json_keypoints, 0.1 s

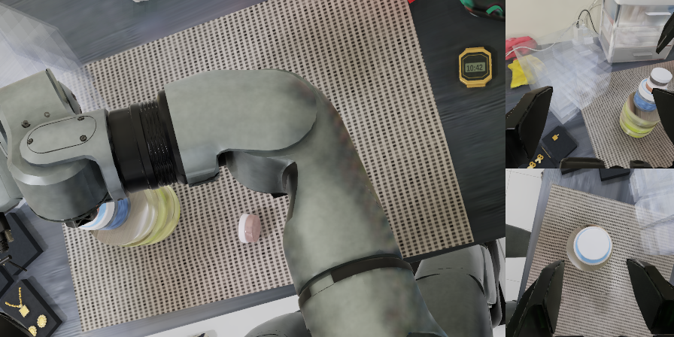R 215 129 194, -13 47 -87, 97 24 -2, 51. L 152 283 225, 90 -34 -27, -35 -94 3, 82. Camera 90 -226 771, 16 30 -94, -24 -91 -33
{"right": {"points": [231.5, 72.0, 298.6, 180.9, 120.3, 194.8, 249.9, 137.4, 193.5]}, "left": {"points": [43.8, 324.1, 256.8, 134.4, 235.7, 225.9, 169.5, 331.2, 223.2]}}

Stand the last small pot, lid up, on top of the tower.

{"right": {"points": [231.5, 71.9, 299.1, 180.7, 120.1, 195.3, 250.2, 137.4, 194.0]}, "left": {"points": [43.8, 324.3, 256.8, 134.3, 235.6, 225.9, 169.6, 331.1, 223.2]}}
